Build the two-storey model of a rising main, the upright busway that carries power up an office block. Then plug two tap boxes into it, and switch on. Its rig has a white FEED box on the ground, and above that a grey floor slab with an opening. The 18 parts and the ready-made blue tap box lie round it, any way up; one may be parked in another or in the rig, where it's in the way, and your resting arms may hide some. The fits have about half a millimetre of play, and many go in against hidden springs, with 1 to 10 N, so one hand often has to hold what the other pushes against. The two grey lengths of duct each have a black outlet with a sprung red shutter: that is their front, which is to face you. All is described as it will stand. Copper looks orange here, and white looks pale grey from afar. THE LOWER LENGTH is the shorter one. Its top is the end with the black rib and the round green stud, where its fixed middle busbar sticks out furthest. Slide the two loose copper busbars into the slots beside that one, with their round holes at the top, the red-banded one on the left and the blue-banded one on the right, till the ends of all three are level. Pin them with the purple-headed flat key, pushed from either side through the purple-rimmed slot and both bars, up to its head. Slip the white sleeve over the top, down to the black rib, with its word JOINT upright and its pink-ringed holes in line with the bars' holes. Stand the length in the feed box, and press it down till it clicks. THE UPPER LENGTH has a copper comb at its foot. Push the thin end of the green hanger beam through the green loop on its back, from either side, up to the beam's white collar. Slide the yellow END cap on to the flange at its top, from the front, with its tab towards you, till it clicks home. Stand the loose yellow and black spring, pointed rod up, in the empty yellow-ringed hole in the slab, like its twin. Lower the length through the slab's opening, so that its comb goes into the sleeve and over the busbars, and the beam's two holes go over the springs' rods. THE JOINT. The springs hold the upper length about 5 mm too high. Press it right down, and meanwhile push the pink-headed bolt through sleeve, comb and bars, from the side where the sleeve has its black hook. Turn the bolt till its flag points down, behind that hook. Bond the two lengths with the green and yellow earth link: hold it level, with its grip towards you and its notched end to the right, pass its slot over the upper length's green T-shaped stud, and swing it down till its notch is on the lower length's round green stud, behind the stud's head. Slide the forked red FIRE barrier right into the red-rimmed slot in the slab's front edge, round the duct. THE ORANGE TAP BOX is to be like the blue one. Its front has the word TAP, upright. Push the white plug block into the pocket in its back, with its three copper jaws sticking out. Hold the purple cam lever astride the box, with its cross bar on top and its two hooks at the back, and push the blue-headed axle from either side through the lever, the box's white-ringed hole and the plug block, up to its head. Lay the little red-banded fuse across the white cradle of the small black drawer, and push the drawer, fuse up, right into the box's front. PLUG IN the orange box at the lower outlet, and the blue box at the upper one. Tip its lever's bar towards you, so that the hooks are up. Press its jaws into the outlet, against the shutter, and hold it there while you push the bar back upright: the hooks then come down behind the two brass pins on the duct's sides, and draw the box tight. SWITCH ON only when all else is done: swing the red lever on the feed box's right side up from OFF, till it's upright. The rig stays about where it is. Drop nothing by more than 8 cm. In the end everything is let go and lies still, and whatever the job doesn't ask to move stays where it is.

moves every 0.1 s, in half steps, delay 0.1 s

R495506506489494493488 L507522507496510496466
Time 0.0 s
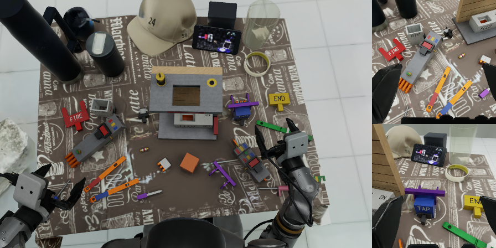C575 R553681301474529592597504526082e555692227 L431661266528556578594501465082e423660202

R491512511475490486488 L515546513493520491466
R487526511458480476494 L517580516481532490480
R483542507444474473500 L517602516473538490500
R481560490429468466500 L494620495460550499500
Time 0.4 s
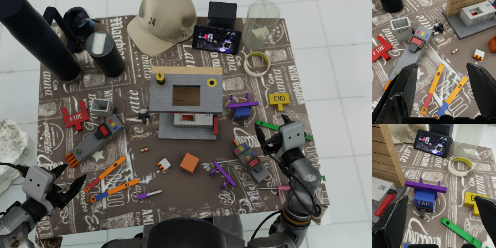C575 R552682304471546584594497534071e562686233 L433670268541560569588493454049e424661202

R476570476419464463500 L476626476453558508500
R478576456417464463500 L457622462471554512500
R481580444419466463500 L453612458494548505500
R482576434427474468500 L463606467523530494500e506536501
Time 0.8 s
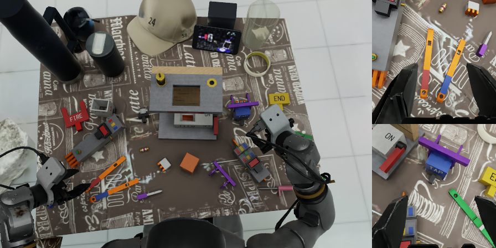C575 R548692300472583548582494557071e572669245 L429692264557572539571481432049e422658206

R482568432435480468500 L474606476539518487500e514562499
R478562430444488471500 L489588489552500482500
R482554434452492470500 L498570500554488483500
R485540442462498477500 L500542496531492493500
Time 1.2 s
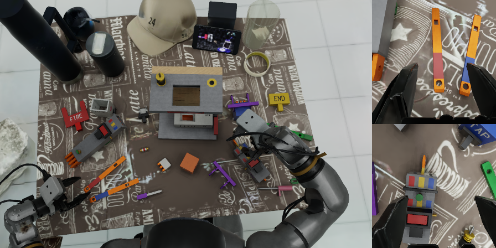C575 R544702291489598514572498570071e571655254 L425709261565556552566493425049e424669206

R488528455472500479500 L498514498512498499500
R492512475485502491500 Le492486501
R493500489494502499500 L502494502e492484501
R498494504 L501490506
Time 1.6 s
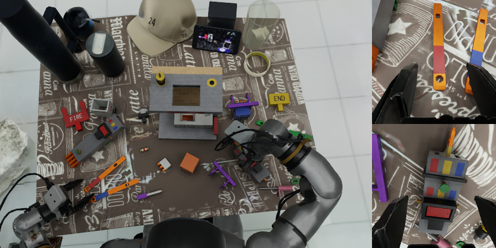C575 R542708283501600498570501572071e567652259 L425714261565550557567497426049e427674206

R495492508 L502492504
R497490510 L500494504
R497490510 L500494504
R497490510 L500496502
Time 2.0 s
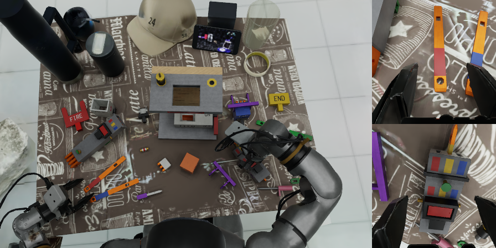C575 R543708283501600498570501571071e567652259 L425713261565550558567498426049e426673206

R497492506
R498494504
hold
hold
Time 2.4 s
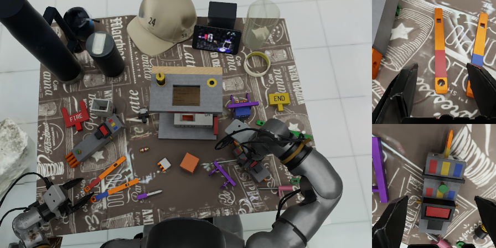C575 R542707284500600499571501571071e567651259 L425712261565549558567499426049e426673206

hold
hold
R502518500500502500492 L511510511500500502480
R504532500500502498492 L519516518502502502480
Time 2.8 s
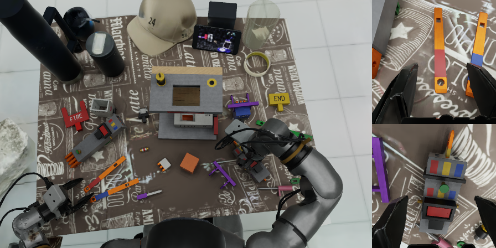C575 R542707284500600499571501571069e567651259 L425713262565549558567499426045e426673206

R504538502 L523522518500502502489
R502526504e500494500 L515518511
R502522502e502488500 L513514509
R504524498 L513514509
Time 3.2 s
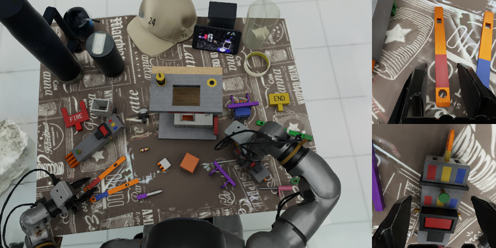C575 R543711284500600500572500570064e567653259 L428715264565550558567500426030e427674207

R503526494 L515512509e495498506
R502522498 L513512507e495496506
R500522498 L513508509
R500518498e498494502 L509506509
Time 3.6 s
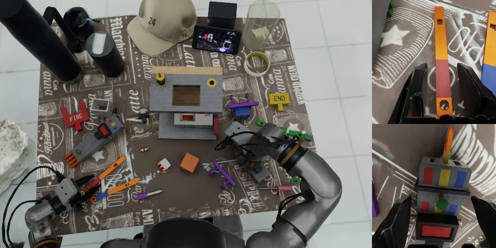C575 R543714284500600500572500569064e568652259 L430717266564550558567500426029e426674208

R502518498e500490502 L507506507
R502518496 L507506507
R501516492 L508506505
R500508496 L506506503
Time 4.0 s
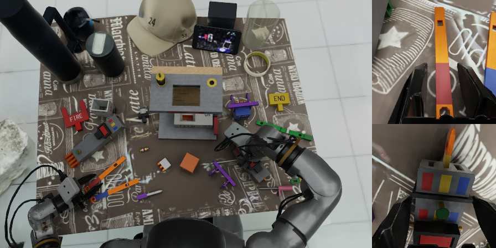C575 R543716285501600501571499570064e567652259 L431718267564550558567500426029e426674208

R500506496498500500460 L504506500498500500470
R500506496498500500460 L502506498498500500470
R500506496500500500460 L502506496498500498485
R500506496500500500460 L502504496498500498487
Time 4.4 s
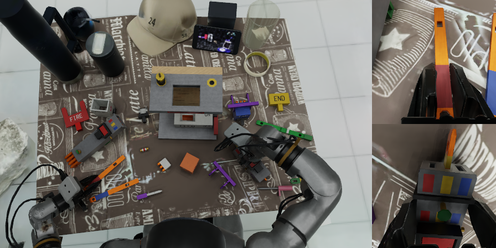C575 R543717284500600500572500570050e567652259 L431718267564550558567501426014e426675208

R501504494498500500460 L500504496498500500487
R500504496 L500504498498500500487
R500504496
R501504494
R501504494 L500504498
R500504496 L500504498
R502504496498502500514
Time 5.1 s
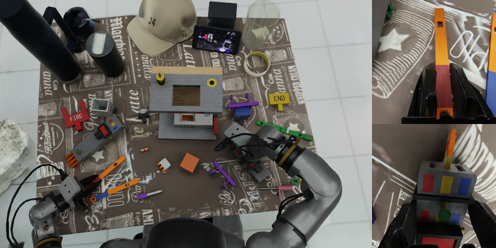C575 R543717284500600500572500570050e567652259 L432718268565549558567500426014e426675208

R504504498500502500507
R502504498498504500500
R500498504500508500500
R500498502500516500500 L500504498
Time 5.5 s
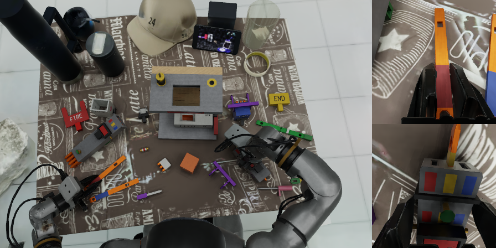C575 R543718284500600499573501569057e567652259 L432718268565549558567500426014e426675209

R498496500498520502500
R494496499498514502460
R496496502500506502460 L500504498
R496496502502502502460 L500504498
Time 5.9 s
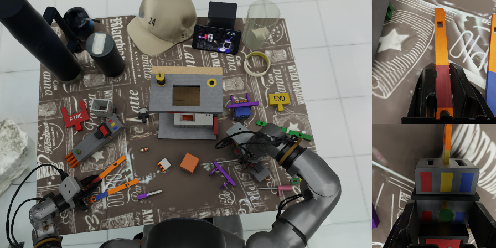C575 R543718283501600498578501562044e567653259 L432718268565549558567500426014e426675209

R496496502502500502460 L500504498
R498496504502502502460 L500504498
R498496504
R498498504
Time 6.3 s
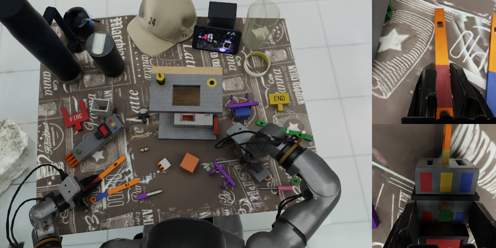C575 R543718283500600498579501561044e567653259 L432718268565549558567500426014e426675209

hold
L500504498
hold
L500504498
L500504498
L500504498
L500504498
L500504498
R502476500 L500484498
R500454500 L500462498
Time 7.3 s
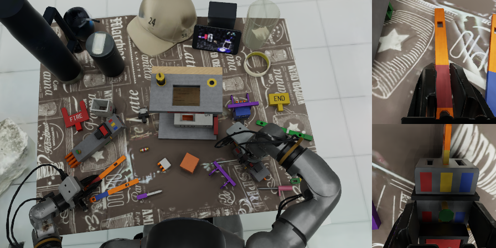C575 R543717284500600498579501561044e568652258 L432718268565549558567500426014e426675208

R505440486500494502490 L504444502512508505490
R508440473501490506490 L507432515527514508490
R516430457505482510490 L520426524543526518490
R508418449509476515490e540438429 L532420527554534523490
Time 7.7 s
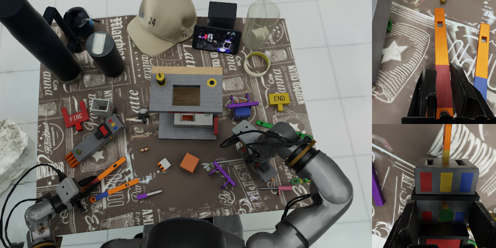C575 R546707282499600501578500562044e571646254 L433711267566549557563506423014e425671206

R478406448518458524490e535434423 L552414531565544532490
R448406447524444528490 L565410534575550535490
R400436467521434530490 L577412535579552537490
R370456499526434528490 L581414535581552537490
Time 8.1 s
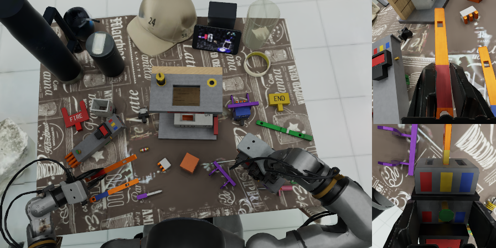C575 R542691273483598509561504579044e576636244 L442698272573540555537544418014e425671207

R357486524518442524490 L584420531579554539490
R366502537515454517490 L584424531579554539490
R396512543509470513490 L584432527575554537490
R425516550509484507490 L584440523573552536490
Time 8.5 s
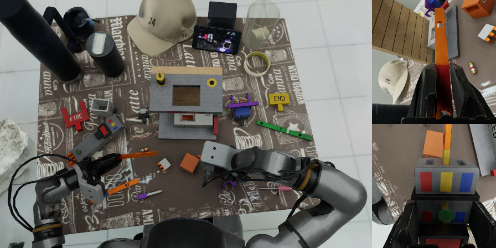C575 R516688275465593508527502596044e570639255 L456684279581533548499583444014e425674215

R459512539508492503490 L581450519569550536490
R476508524504496500490 L575458517567548536490
R493504515 L557476509554540529490
R493500507 L544490502544534524490
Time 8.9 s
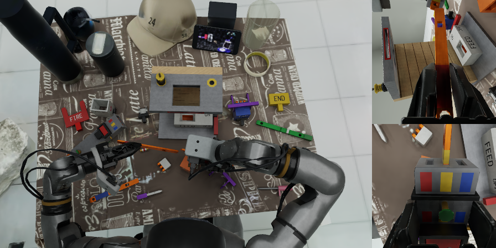C575 R508690280462592509521500598044e564642262 L470674284587532537469595489014e426676230

R497500506 L524500498527522514490
R498500504 L514498497517514510490
R498500504 L506496499508508505490
R498500504 L504492498506504501490
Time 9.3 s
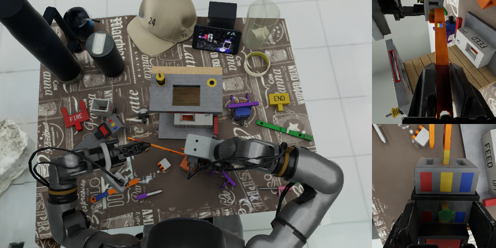C575 R508690280462592508521500598044e563642262 L475674284588535531461592507014e427677236

R500500504 L502492498
R500500504 L502492498
L502490500506502501490
L502490500
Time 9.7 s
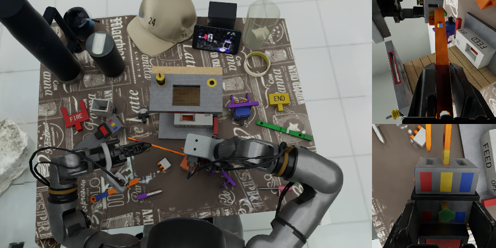C575 R508690281463592509521499598044e563642262 L475674284588536531460591508014e428677236

L502494500
hold
hold
hold
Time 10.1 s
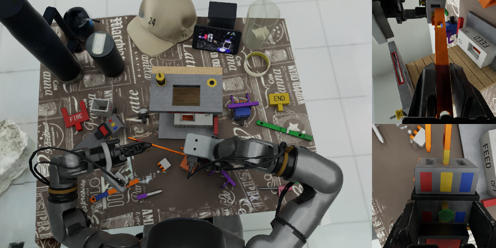C575 R508690281463592509521499598044e563642262 L475673284588535531460591510014e428677236

hold
L504498500500502498490
L510498501
L510500499
L508502499
L506502501
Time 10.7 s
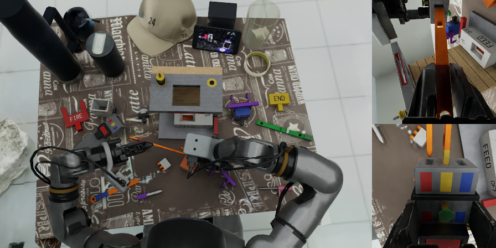C575 R508690281463592509521499598044e563642262 L476672284589534530461591511014e428677237

L504504500
L502504500
hold
L502504500
hold
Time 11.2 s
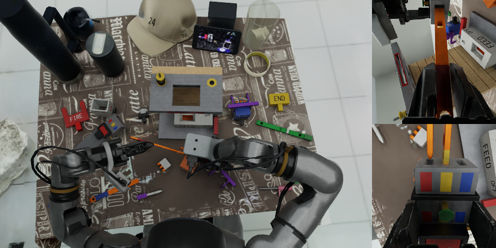C575 R508690281463592509521499598044e563642262 L476672284589534530461591511014e428677237

hold
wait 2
L502502500
L504504498
L504504498
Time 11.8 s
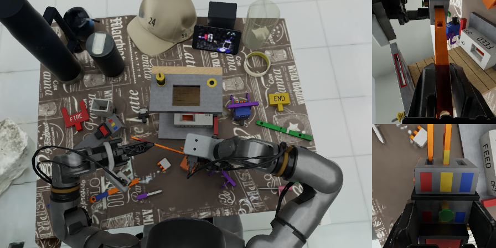C575 R508690281463592509521499598044e563642262 L477673284589534530461592510014e428678237

L504502496
L504502496
L506502497
L508504497
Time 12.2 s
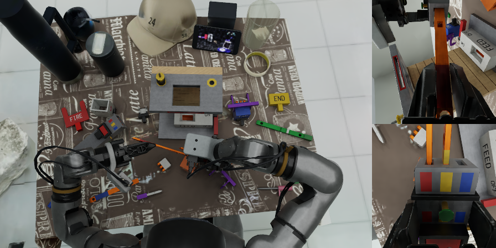C575 R508690281463592509521499598044e563642262 L478673284589534530461592510014e429678237

L510504497
L508504497
L508504499
L510504497
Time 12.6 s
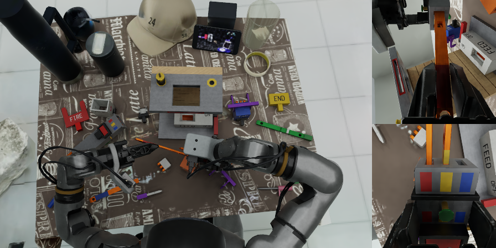C575 R508690281463592509521499598044e563642262 L479674283589534530461592510014e430680237

L512506497
L508504497
L508504497
L510504497
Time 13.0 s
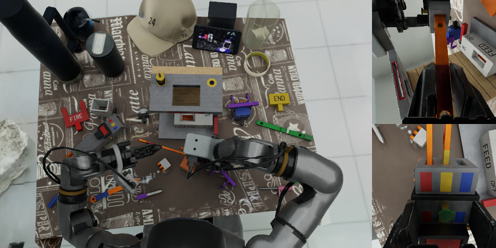C575 R508690281463592509521499598044e563642262 L481675283589534530461592511014e430681237

L512506497
L508506497
L510506497
L512506497
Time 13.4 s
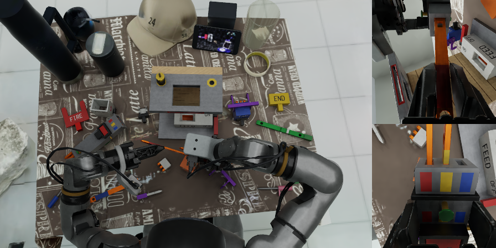C575 R508690281463592509521499598044e563642262 L483675283589534530461592511014e431682236

L514506495
L508506497
L508506497
L512506495
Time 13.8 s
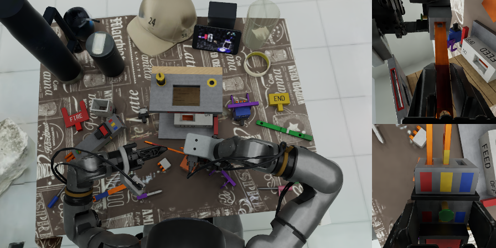C575 R508690281463592510521499598044e563642262 L484676282589534530461592511014e432683236

L514508495
L510506497
L510506497
L510506495
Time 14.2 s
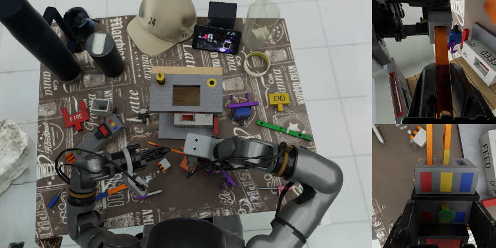C575 R508690281463592509521499598044e563642262 L486677282589534530461592511014e434685236

L514506495
L510506497
L510506497
L512506495
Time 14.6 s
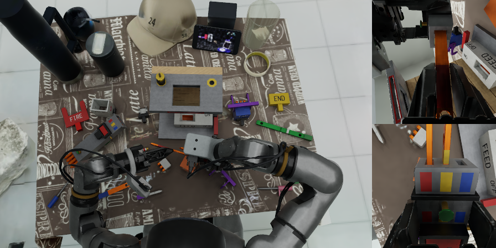C575 R508690281463592509521499598044e563642262 L488678282589534530461592511014e435686236

L514508495
L510506495
L506504497
L504502498
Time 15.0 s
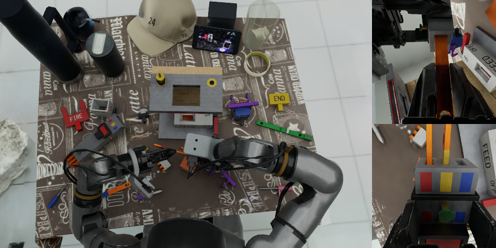C575 R508690281463592509521499598044e563642262 L490678281589534531461592511014e436687236

hold
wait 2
L500502498500502500514
L500502498500502500509
L500502498500502500506
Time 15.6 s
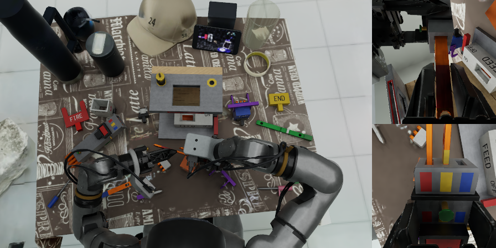C575 R508690281463592509521499598044e563642262 L490679281589534530461592511019e436687236

hold
L486494495
L473490492
L453496484482496494525
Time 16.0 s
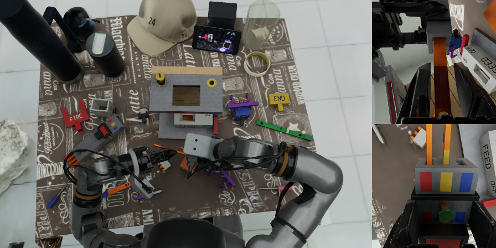C575 R508690281462592509521499598044e563642262 L489679280589535530461591511023e435686235

L441504481465492491525
R502504504509484491490 L424520473443484485514
R501506508518468479490 L414528470429478482500
R506514523531450467490 L405540466420468479500
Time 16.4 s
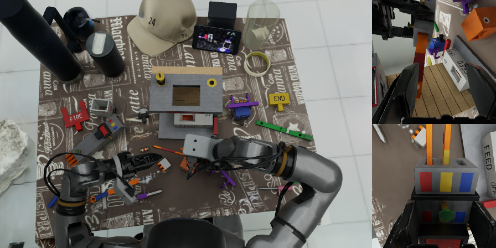C575 R507690281464593509516497599044e562641263 L478683276589539525464592484047e428680227

R510520529538440459490 L399544465418464479500
R511524537542432453490 L395550463417458481500
R509526539544428452490 L393552463419454481500
R509524531538438457490 L393558457419448485500
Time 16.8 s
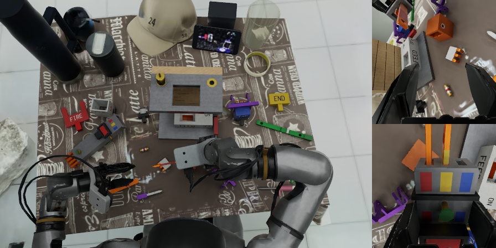C575 R507692285482597519474477594044e556636266 L460693268587543523483571432047e423672216

R510520523531448463490 L392562454421444487500
R509512515520468476490 L394560453424442493500
R507506513513482487490 L396560453426440496500e493462491
R505502508506494495490 L415550460436444500500e490458495
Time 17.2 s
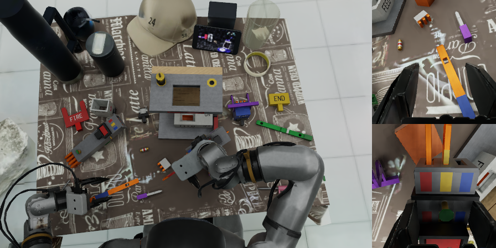C575 R508695288493595531444471578044e550632267 L442705258582550529515530406047e422666210

R501498506 L431542468446448503500
R501498506 L462524481468468503500
R501498506 L478510494486486503500
R501498506 L490502499496496502500
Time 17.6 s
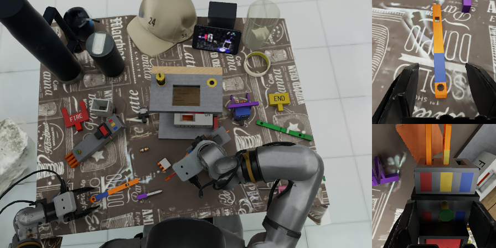C575 R508696288494595532442471576044e550632267 L432711253574559533538503408047e421661210

R501498506 L492500497
R502498504 L492500497
L494500497
L494500499
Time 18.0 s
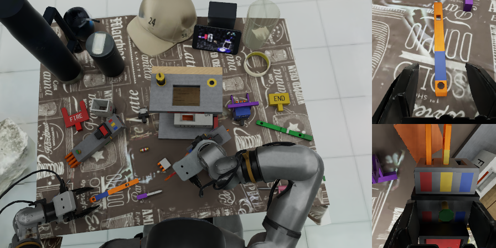C575 R508696288494594532442470576044e550632267 L432712253574559533539502408047e421661210

hold
hold
hold
hold
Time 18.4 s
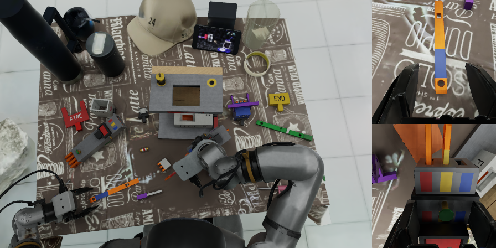C575 R508695288494594533442470575044e550632267 L431712253573560533540502408047e421660210

L512510505500500502482
L521518510500500502482
L528524506500502502490
L520520502
